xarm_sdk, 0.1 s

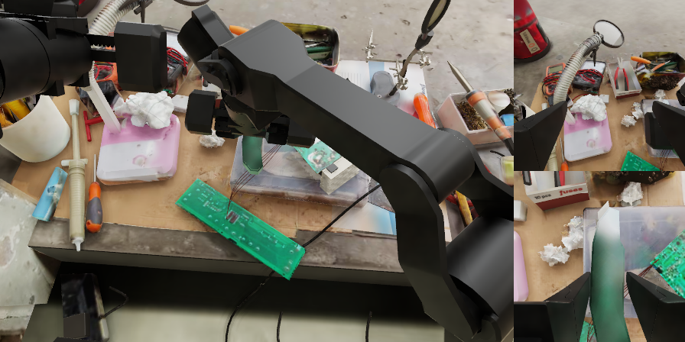R 378 57 109, 36 0 -93, -6 -100 -2, 31. L 354 226 296, 79 -1 -62, -3 -100 -2, 86. Camera 61 24 575, 46 4 -89, 8 -100 0
right.set_servo_cartesian([377.5, 56.6, 109.5, -178.8, -20.9, -3.6])
right.set_gripper_position(311)
left.set_servo_cartesian([353.7, 225.8, 296.3, -177.9, -51.9, -3.2])
left.set_gripper_position(849)

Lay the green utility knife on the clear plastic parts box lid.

right.set_servo_cartesian([378.8, 58.5, 109.0, -178.5, -20.8, -3.9])
right.set_gripper_position(0)
left.set_servo_cartesian([353.7, 225.9, 296.4, -178.0, -51.8, -3.0])
left.set_gripper_position(850)
